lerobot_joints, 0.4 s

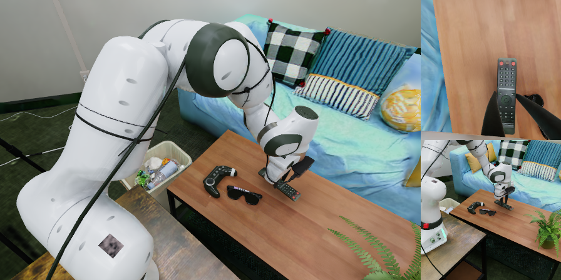R joints 8 40 -19 -115 26 150 111, 577 -124 58, -1 0 -100, -99 11 1, 44. Camera 11 -260 808, 53 47 -71, 66 -75 1
{"j1.pos": 8.3, "j2.pos": 40.0, "j3.pos": -19.0, "j4.pos": -114.6, "j5.pos": 26.1, "j6.pos": 150.5, "j7.pos": 111.3, "grip.pos": 52}

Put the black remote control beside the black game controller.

{"j1.pos": 10.9, "j2.pos": 32.0, "j3.pos": -16.4, "j4.pos": -122.9, "j5.pos": 20.2, "j6.pos": 153.0, "j7.pos": 100.1, "grip.pos": 43}
